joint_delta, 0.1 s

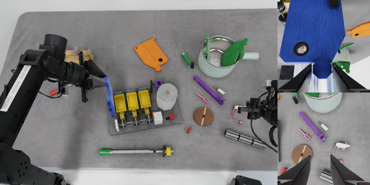R joints -15 54 60 -57 -18 -8, 257 -326 216, 59 10 -80, 1 -99 -12, 26. L joints -7 93 84 -61 43 -114, 337 144 215, 14 -68 -72, 98 19 2, 26. Camera -1 2 866, 41 4 -91, 2 -100 -3

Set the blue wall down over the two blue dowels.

L505498484500507508474
